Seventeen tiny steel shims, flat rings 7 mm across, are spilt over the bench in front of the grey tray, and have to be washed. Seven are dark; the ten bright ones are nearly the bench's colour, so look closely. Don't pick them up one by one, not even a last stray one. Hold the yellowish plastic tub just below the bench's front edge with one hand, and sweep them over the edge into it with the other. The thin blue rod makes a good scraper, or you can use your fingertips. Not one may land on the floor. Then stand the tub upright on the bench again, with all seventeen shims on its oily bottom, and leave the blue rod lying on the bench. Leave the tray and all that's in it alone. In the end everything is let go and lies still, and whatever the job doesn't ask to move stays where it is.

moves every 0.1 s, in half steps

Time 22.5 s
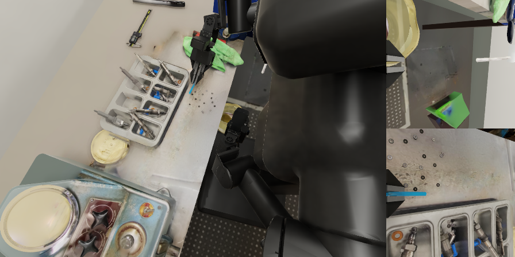C572 R504670353471573438409499542006e603607385 L557690327547549573587487453007e566628215

R499520498 L490498531
R499506498 L496498512
hold
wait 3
R498502501
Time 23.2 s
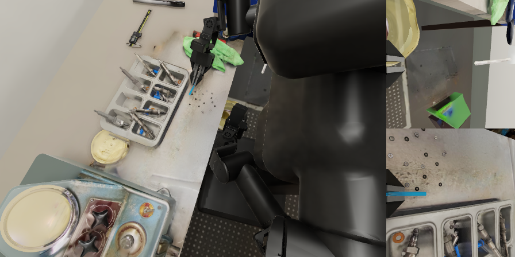C572 R504672353471573438409500542006e602608384 L556690329548549573587488452007e563630217

R497502499
R497504499
R497504499
R496504499
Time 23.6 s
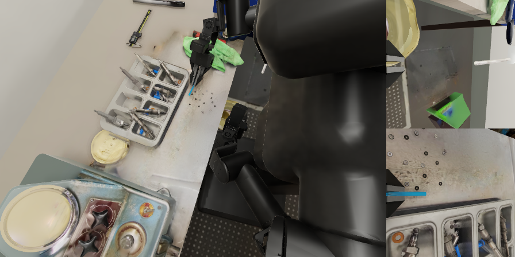C572 R503672353471573438409500542006e602608384 L556690330548549573587488452007e563630217

R496504499
R498504501
R500506500
R500506500
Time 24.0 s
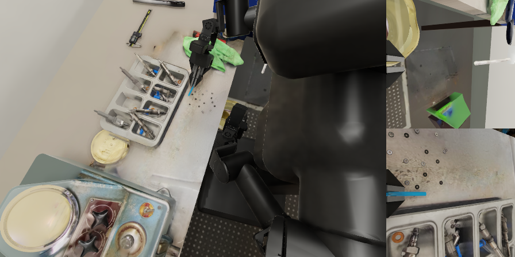C572 R503673353471573438409499542006e601608384 L556690330548549573587488452007e563630217

R500506500
R500508500
R500500500
R500500500
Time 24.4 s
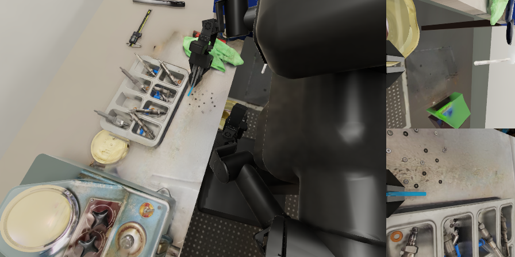C572 R502673353471573438409499542006e601609384 L556690330548549573587488452007e563630217

hold
hold
hold
R506502500 L503500508
R512504498499498498494 L506500517
